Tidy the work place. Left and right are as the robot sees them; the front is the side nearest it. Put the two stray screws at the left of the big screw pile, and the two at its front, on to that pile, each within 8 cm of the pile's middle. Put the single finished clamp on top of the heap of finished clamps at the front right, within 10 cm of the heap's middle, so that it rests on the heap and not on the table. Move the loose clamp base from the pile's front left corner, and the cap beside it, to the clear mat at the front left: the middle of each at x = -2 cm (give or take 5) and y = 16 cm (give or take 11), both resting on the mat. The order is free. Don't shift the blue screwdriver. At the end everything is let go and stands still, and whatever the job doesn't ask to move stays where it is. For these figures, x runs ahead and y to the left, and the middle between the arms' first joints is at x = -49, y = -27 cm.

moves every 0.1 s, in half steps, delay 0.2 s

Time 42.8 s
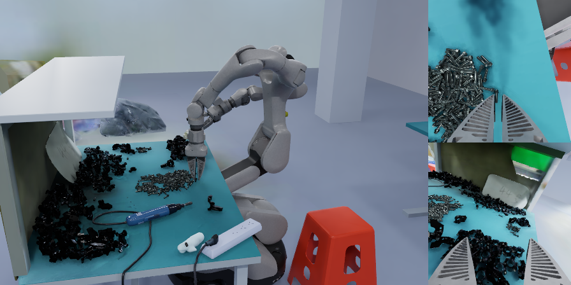C520 R473667770415541465453473584119e631624806 L485701669500600499599500489014e537551650

L490492503501536503516
L500500500500500500506
L500500500500500500500
L490502492497510503500
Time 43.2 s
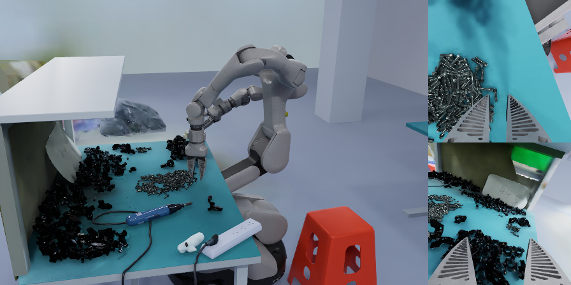C520 R473667770415541465453473584119e631624806 L486700668501600499598499479036e537550650

L496502505502510501500
L496500500
hold
hold
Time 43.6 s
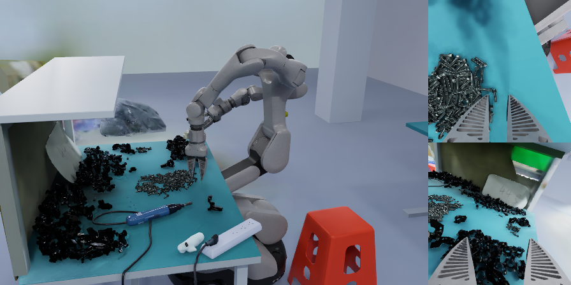C520 R473667770415541465453473584119e631624806 L485700668500600499597499478037e537550650

hold
hold
hold
hold
L500490500
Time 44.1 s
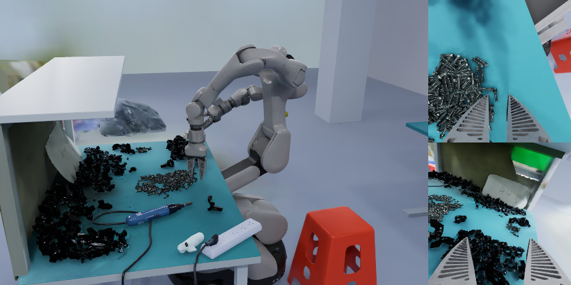C520 R473667770415541465453473584119e631624806 L485700668500600499597500477037e538550650

L500480500
L497476501
L499478504
L500486504500516500500
L500492506500532500500
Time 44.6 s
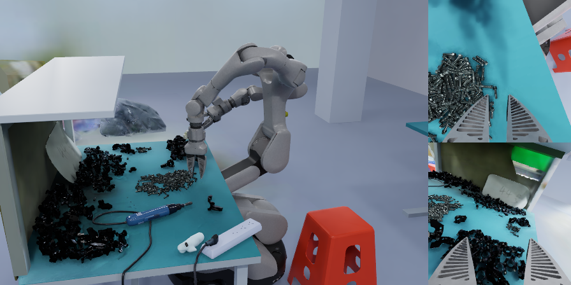C520 R473667770415541465453473584119e631624806 L485698667500600498597499477037e538549650

L502496505500540500500
L499496504502540501500
L499496504502540501500e503504491
L499498504502540501500
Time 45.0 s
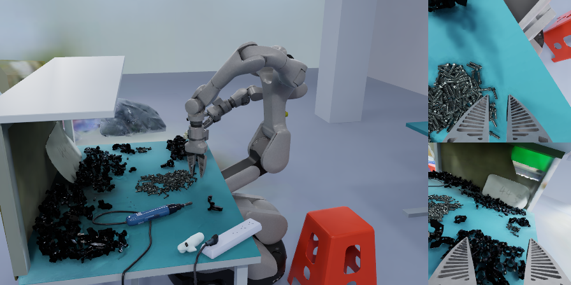C520 R473667770415541465453473584119e631624806 L485697668500600498590499456037e539548650

L500500506502540501500
L500500506500540500500
L500500506500538500500
L500502506502540501500e498510495
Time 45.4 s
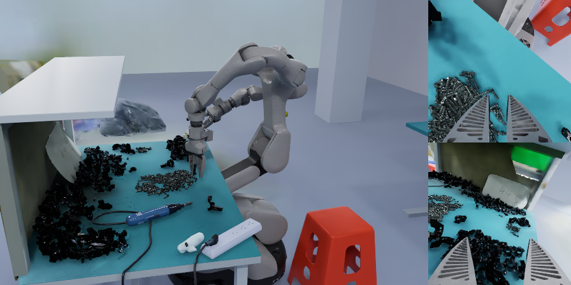C520 R473667770415541465453473584119e631624806 L485696668499600498573499432037e539548649

L500502506503540499500e498512493
L500500511503538499500
L499500508503540499500
L498500510502540501500
